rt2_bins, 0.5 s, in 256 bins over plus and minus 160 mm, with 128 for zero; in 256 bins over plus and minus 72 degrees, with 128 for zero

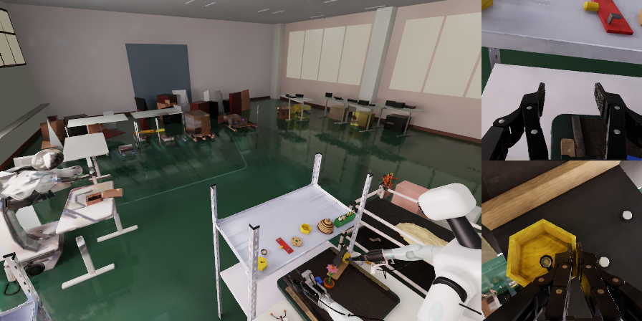R 551 -111 108, 66 53 -53, -25 82 51, 4. L 555 393 266, 96 -4 -27, 1 -99 17, 52. Camera -117 1122 1421, 79 -45 -42, -49 -87 0

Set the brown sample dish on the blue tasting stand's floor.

0 128 128 128 128 128 128 255 168 179 173 131 127 140 120
